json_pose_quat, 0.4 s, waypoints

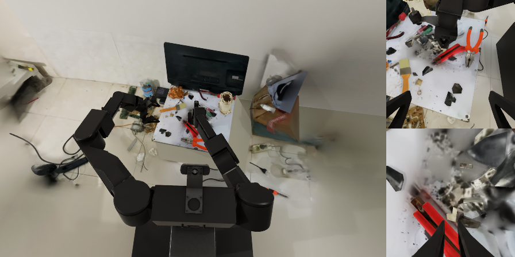R 572 13 41, 19 14 -97, 7 -99 -13, 16. L 526 214 206, 7 -74 -67, -100 -9 0, 99. Camera -149 3 1249, 49 1 -87, 3 -100 1
{"right": {"position": [0.572, 0.013, 0.041], "rotation": [0.070, -0.992, -0.031, -0.096], "gripper": 0.016}, "left": {"position": [0.526, 0.214, 0.206], "rotation": [0.275, 0.674, -0.616, 0.300], "gripper": 0.099}}

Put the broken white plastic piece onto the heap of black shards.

{"right": {"position": [0.577, 0.013, 0.034], "rotation": [0.073, -0.993, -0.029, -0.093], "gripper": 0.017}, "left": {"rotation": [0.276, 0.673, -0.617, 0.301], "gripper": 0.100}}
